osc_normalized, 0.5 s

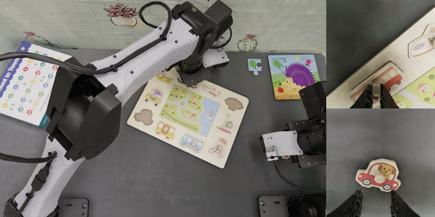R 153 -302 41, 1 -9 -100, 99 11 -1, 32. L 353 -53 32, 4 -11 -99, -93 -38 0, 10. Camera 82 33 627, 29 -2 -96, -1 -100 1

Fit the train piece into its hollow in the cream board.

[-0.012, -0.019, -0.075, 0.035, 0.009, 0.061, 0.32, -0.011, 0.012, -0.032, 0.003, 0.014, 0.017, 1.00]
